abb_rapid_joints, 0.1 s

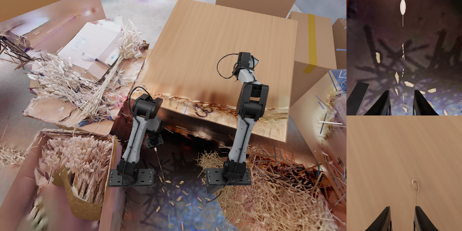R joints -11 135 106 -19 20 25, 583 -399 564, 55 -45 -70, -67 -74 -5, 23. L joints -20 149 49 9 0 -37, 241 142 263, -2 0 -100, 30 -95 0, 23. Camera -177 44 1455, 47 -1 -88, -1 -100 1
T_ROB_R: MoveAbsJ [-10.6,135.3,105.6,-18.5,19.9,25.0], vmax, fine, tool0;
T_ROB_R: g_MoveTo 23.5;
T_ROB_L: MoveAbsJ [-19.6,149.0,48.7,9.1,0.4,-37.1], vmax, fine, tool0;
T_ROB_L: g_MoveTo 23.5;

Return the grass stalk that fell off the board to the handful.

T_ROB_R: MoveAbsJ [-11.2,138.5,106.9,-18.4,21.5,25.6], vmax, fine, tool0;
T_ROB_R: g_MoveTo 24.2;
T_ROB_L: MoveAbsJ [-20.0,163.1,55.7,17.1,0.3,-37.5], vmax, fine, tool0;
T_ROB_L: g_MoveTo 24.2;
